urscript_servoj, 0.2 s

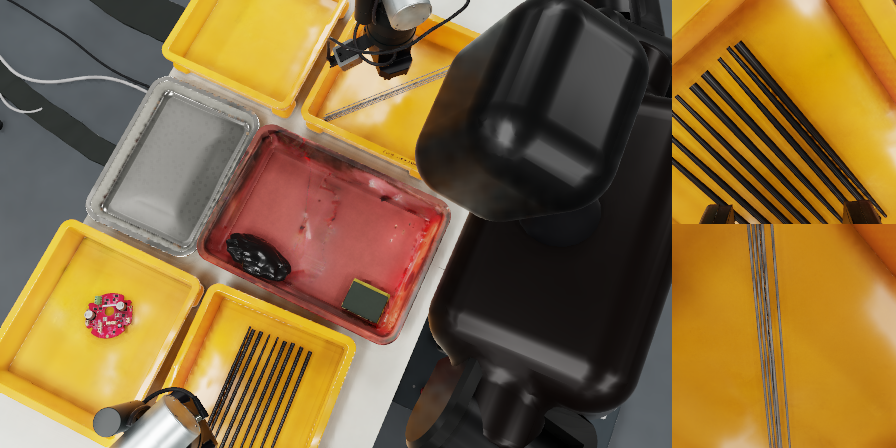R joints -45 -79 46 -107 -71 69 -92, 309 -335 132, 0 0 -100, 69 -72 0, 36. L joints -31 77 -20 -95 73 79 13, 326 412 154, 0 0 -100, 83 -56 0, 44. Camera 166 204 1104, 9 -20 -97, -91 -42 0
servoj([-0.7843, -1.3833, 0.7946, -1.8603, -1.2445, 1.1969, -1.6123]) # right
rq_move(49) # right
servoj([-0.5397, 1.3411, -0.3413, -1.6654, 1.2686, 1.3825, 0.2274]) # left
rq_move(1) # left

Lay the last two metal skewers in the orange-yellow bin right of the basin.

servoj([-0.7328, -1.4967, 0.7368, -1.8348, -1.3588, 1.1571, -1.5823]) # right
rq_move(3) # right
rq_move(0) # left
